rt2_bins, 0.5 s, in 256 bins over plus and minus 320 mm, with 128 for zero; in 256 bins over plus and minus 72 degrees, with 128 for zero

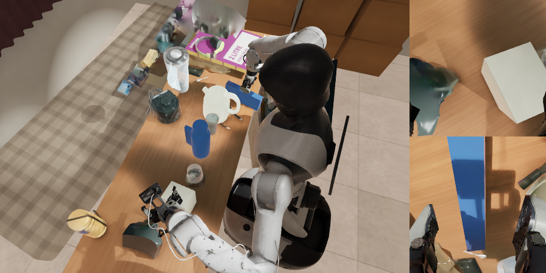R 290 -337 135, -1 3 -100, 14 99 3, 75. L 355 449 278, 73 -30 -61, -38 -93 0, 120. Camera 89 596 1165, 23 -45 -86, -89 -45 0

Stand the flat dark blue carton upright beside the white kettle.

0 126 128 128 127 130 130 94 128 128 128 128 128 128 0
